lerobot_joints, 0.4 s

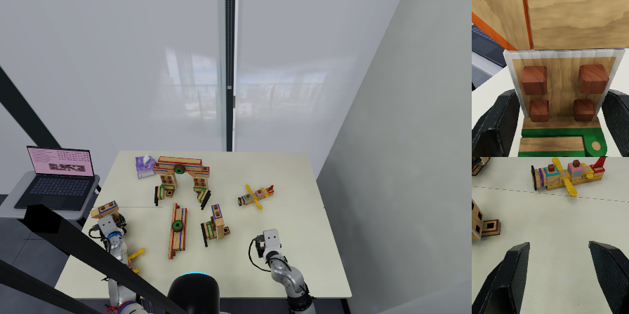R joints -13 -52 -25 -35 91 69 -33, 302 -209 150, 85 13 -51, 15 -99 0, 49. L joints -45 48 4 48 -37 15 8, 419 423 98, 83 49 -27, 51 -86 0, 64. Camera -62 -68 1000, 68 -4 -73, -3 -100 2
{"right_j1.pos": -13.5, "right_j2.pos": -52.2, "right_j3.pos": -25.3, "right_j4.pos": -34.8, "right_j5.pos": 90.5, "right_j6.pos": 69.3, "right_j7.pos": -32.8, "right_grip.pos": 60, "left_j1.pos": -44.8, "left_j2.pos": 47.6, "left_j3.pos": 4.0, "left_j4.pos": 48.5, "left_j5.pos": -37.4, "left_j6.pos": 14.7, "left_j7.pos": 7.5, "left_grip.pos": 78}

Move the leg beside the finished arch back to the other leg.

{"right_j1.pos": -13.5, "right_j2.pos": -52.2, "right_j3.pos": -25.3, "right_j4.pos": -34.8, "right_j5.pos": 90.5, "right_j6.pos": 69.3, "right_j7.pos": -32.8, "right_grip.pos": 60, "left_j1.pos": -45.2, "left_j2.pos": 47.4, "left_j3.pos": 3.2, "left_j4.pos": 48.8, "left_j5.pos": -37.2, "left_j6.pos": 14.9, "left_j7.pos": 7.5, "left_grip.pos": 28}
